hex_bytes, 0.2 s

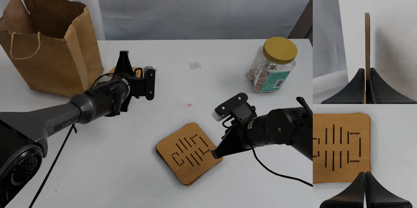R 167 607 283, -25 92 31, 83 4 55, 0. L -84 616 489, 10 62 77, -6 78 -62, 4. Camera 721, -1 84 54, 100 1 0

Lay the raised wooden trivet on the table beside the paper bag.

800800800800800800FFF7A77EF8BA8007C57D7FFF
